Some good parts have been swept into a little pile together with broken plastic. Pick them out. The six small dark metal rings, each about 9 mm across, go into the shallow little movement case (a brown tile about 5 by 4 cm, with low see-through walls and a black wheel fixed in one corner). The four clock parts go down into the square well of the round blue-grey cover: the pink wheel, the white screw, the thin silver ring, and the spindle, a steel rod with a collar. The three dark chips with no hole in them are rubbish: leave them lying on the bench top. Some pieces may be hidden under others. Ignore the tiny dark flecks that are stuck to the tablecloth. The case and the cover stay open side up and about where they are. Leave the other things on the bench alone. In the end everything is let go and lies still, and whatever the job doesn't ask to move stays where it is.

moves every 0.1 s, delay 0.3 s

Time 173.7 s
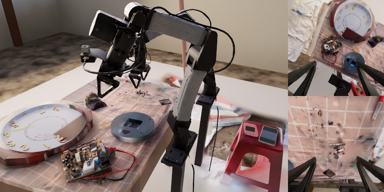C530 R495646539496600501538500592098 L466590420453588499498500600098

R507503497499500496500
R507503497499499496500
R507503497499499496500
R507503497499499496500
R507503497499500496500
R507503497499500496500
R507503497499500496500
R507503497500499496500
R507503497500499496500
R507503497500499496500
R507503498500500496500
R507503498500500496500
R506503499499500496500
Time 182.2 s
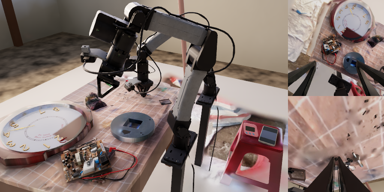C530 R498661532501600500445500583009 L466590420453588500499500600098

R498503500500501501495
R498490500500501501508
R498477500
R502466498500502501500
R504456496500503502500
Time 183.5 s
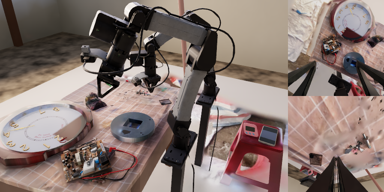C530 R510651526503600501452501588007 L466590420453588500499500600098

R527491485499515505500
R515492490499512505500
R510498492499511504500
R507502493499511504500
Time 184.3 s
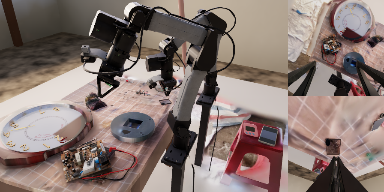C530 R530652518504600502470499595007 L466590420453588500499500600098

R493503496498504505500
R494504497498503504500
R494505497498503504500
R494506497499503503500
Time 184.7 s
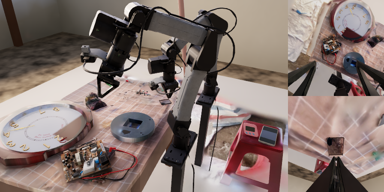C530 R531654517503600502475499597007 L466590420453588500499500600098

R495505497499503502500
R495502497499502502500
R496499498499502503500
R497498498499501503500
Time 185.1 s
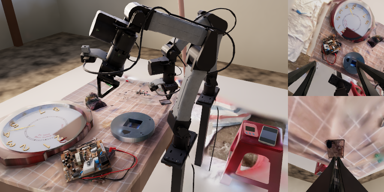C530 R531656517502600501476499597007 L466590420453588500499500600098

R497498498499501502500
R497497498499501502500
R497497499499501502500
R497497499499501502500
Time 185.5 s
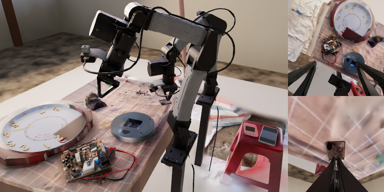C530 R530657517502600501476499597007 L466590420453588500499500600098

R497497499499501502500
R497497499499501502500
R497497499499501502500
R497497499499501502500
R497497499499501502500
R497497499
R497497499
R498498499
R498498499
R499498499
R499498499
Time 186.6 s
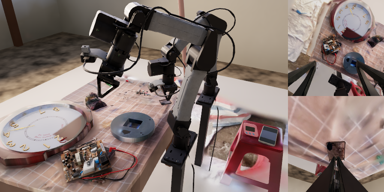C530 R530657516501600501477499597007 L466590420453588500499500600098

R499498500
hold
hold
R499498499
R499498499
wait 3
R500504501
R502510502500498501500
R502510502
R503508502
R500504501500498500514
R501503501500498500508
R502503501
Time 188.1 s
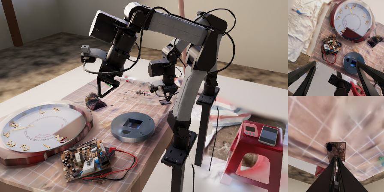C530 R530658516500600500477500597007 L466590420453588500499500600098

R502503501
R503503501
R503503501
R503503501
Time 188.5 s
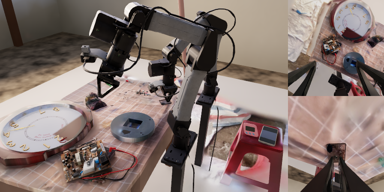C530 R529658516499600500477500597016 L466590420453588500499500600098

R503492501
R503480501
R498469504500496499500
R492462507500493499500
R482472515501486498500
R476485523502479497500
R485497519502482495500
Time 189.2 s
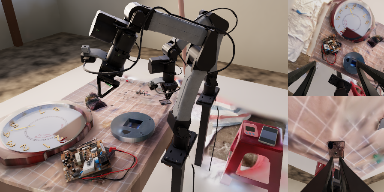C530 R528653516498600500475500597016 L466590420453588500499500600098

R482503519502479495500
R478502520502475496500
R479500517501480497500
R475500518501478498500
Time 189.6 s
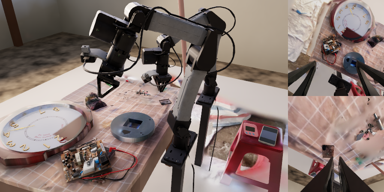C530 R520647521496600499463499593016 L466590420453588500499500600098

R474501519501475497500
R479502516501480497500
R477503519501478497500
R476502520501475496500
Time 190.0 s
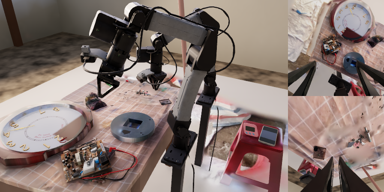C530 R512646527497600500446499584016 L466590420453588500499500600098

R479502517501480497500
R477503519501479497500
R480504519501477496500
R481503517501480496500
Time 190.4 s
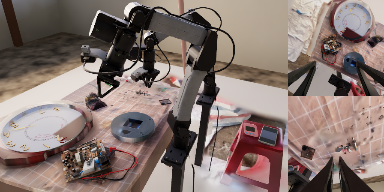C530 R503646532497600500430498572016 L466590420453588500499500600098

R484509517501481496500
R490512514501482495500
R489514514500483495500
R492512512500486495500
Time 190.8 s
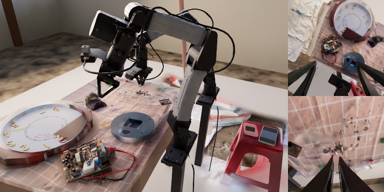C530 R494646537496600500418497558016 L466590420453588500499500600098

R498513509500489496500
R502514505500492496500
R504516503500494496500
R504518504500495496500
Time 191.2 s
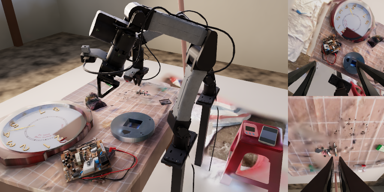C530 R490648541497600500411497545016 L466590420453588500499500600098

R505521504500496495500
R505522504500496495500
R505521504500497496500
R505518504500497496500
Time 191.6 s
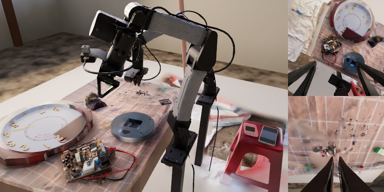C530 R490649541496600500408497540016 L466590420453588500499500600098

R504515504500498496500
R504512504500499496500
R505512503500500496500
R505512503500500496500
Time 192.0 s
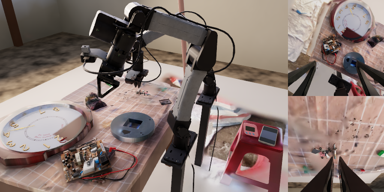C530 R490652541497600500407497537016 L466590420453588500499500600098

R505512503500500496500
R505512503500500495500
R506512503500500495500
R506512503500500495500
R506511503500500495500
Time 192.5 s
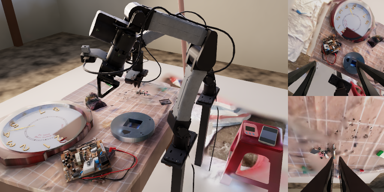C530 R489652541496600500407497537016 L466590420453588500499500600098

R506511503500500496500
R506511503500500496500
R506511503500500495500
R506511503500500495500
R506511503500500495500
R506511503500500496500
R506511503500500496500
R506511503500500496500
R506510503500500495500
R505510503500500496500
R505509503500500496500
R505508502500500496500
R505508502500500496500
R505508502500500496500
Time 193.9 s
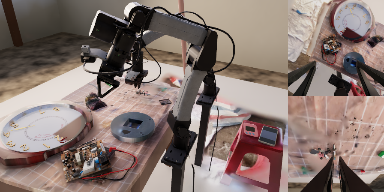C530 R490653542497600500407497537016 L466590420453588500498500600098

R505508502500500496500
R504512502500500497500
R503514502500501497500
R502514501500501499500
R499512501500502500500
R498509501
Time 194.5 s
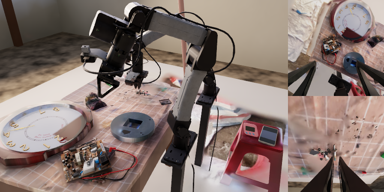C530 R490655542499600500407499537016 L466590420453588500498500600098

R499509501
R501509501
R503509501500502499500
R501505501
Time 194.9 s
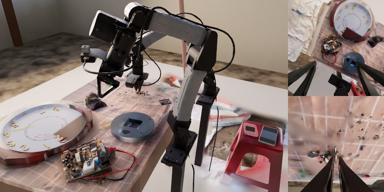C530 R490657542499600500407500537016 L466590420453588500498500600098

R500503501
R500503500
R500503500
R500503500
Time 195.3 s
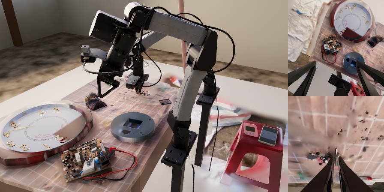C530 R491659542500600500407500538016 L466590420453588500498500600098

R500503500
R500503501
R500502500
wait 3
R500501500500501500495
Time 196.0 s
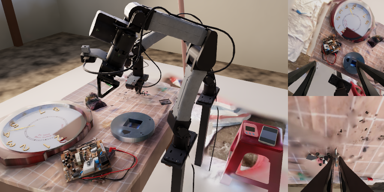C530 R491660542500600500408500538016 L466590420453588500498500600098

R500501500500500500495
R500501500500500500494
R500501500500500500495
R500501500500500500495
R501501500500500500495
R501501500500500500495
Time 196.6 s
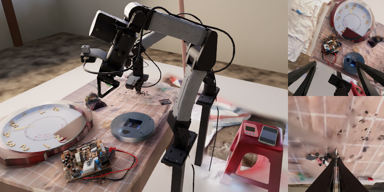C530 R491660542500600500408500539008 L466590420453588500498500600098

R501501500500500500505
hold
hold
hold
R501486500
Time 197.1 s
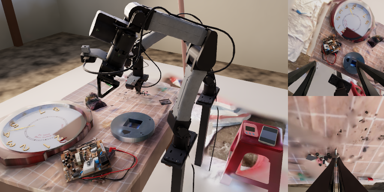C530 R491660542500600500408500539008 L466590420453588500498500600098

R501472500
R500459496500502500500
R498447492500503501500
R497452478500509502500
R500463465499513502500
R503474461499513501500
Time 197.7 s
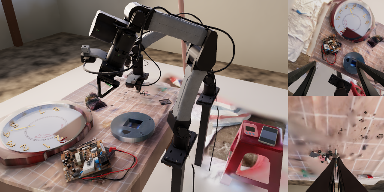C530 R491656542502600499408502540008 L466590420453588500498500600098

R502480458498516501500
R498480458498519503500
R495480457497520504500
R494481454497521504500
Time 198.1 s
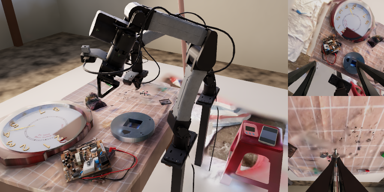C530 R491650533502600500412502548008 L466590420453588500498500600098

R494482452496522504500
R495485454497521503500
R495488453497522502500
R495490452497522502500
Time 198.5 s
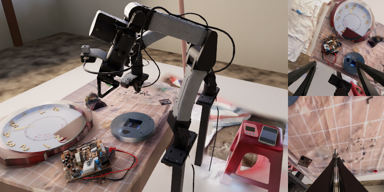C530 R491648520500600499422501562008 L466590420453588500498500600098

R496492454497522501500
R496492454496522501500
R496491453496522501500
R495492455497522501500
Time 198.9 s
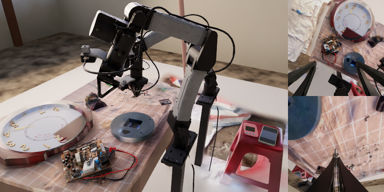C530 R489646506497600498435500576008 L466590420453588500498500600098

R496492453497522501500
R497492453497522501500
R498492455497521501500
R497491454497521502500
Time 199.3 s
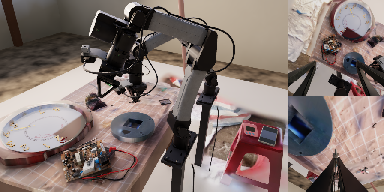C530 R488646492496600496450501587008 L466590420453588500498500600098

R497491455497522502500
R497492457498521501500
R498496464499517501500
R499500471499513500500
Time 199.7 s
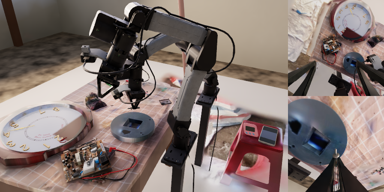C530 R488646478494600495467503594008 L466590420453588500498500600098

R501502479500509500500
R499499485500506501500
R499500489500504502500
R498500492500502502500
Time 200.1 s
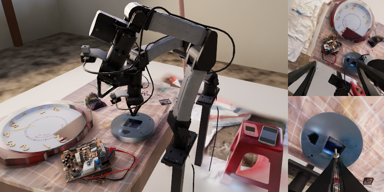C530 R487647466493600494482505598008 L466590420453588500498500600098

R497502493
R497505494
R497506493
R497508493
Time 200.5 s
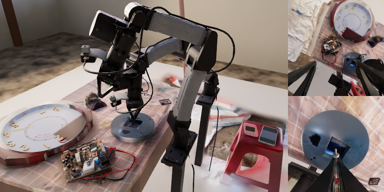C530 R488649464494600494486505599008 L466590420453588500498500600098

R497506493
R497504494
R498502495
R498501495
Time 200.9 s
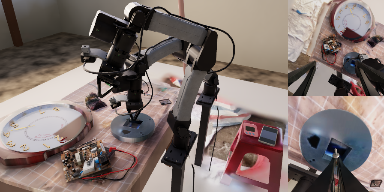C530 R488651463494600494487505599008 L466590420453588500498500600098

R498500495
R498499495
R498499495
R498499495
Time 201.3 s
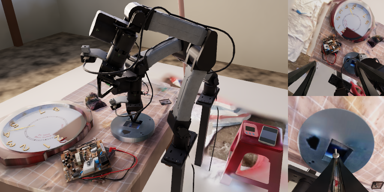C530 R488652463494600494487505599008 L466590420453588500498500600098

R498499495
R498499495
R498499495
R498498496
R497497497
R497496498
R496496499
R497496499
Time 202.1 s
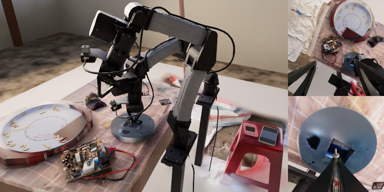C530 R488653462494600494486505599008 L466590420453588500498500600098

R497496499
R497496499
R497496499
R497496499
R497496499
R497496499
R497496499
R497496499
R498496499
R499497499
R499499500
hold
R501505498500501500500
